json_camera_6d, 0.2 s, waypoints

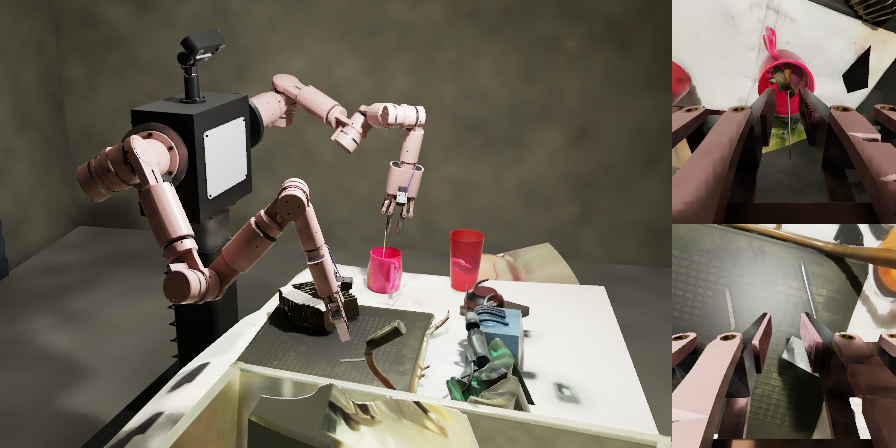R 17 230 1547, 31 89 33, 1 34 -94, 27. L 160 9 1996, -15 86 49, -99 -16 -4, 22. Camera 885, 0 -94 -34
{"right": {"position": [0.017, 0.230, 1.547], "rotation": [0.952, -0.289, -0.100, 0.006, 0.345, -0.939], "gripper": 0.027}, "left": {"position": [0.160, 0.009, 1.996], "rotation": [-0.045, 0.484, -0.874, -0.987, -0.156, -0.035], "gripper": 0.022}}

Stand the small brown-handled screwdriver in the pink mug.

{"done": true}
